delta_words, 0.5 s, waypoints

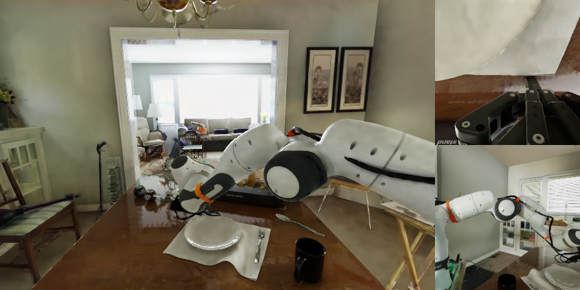R -81 499 892, 18 85 48, -94 0 35, 0. Camera 514, 0 20 98, 100 1 0

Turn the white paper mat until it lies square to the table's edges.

R left 8 down 18 near 33 tipnear 3 ccw 1 tipleft 1 close 1
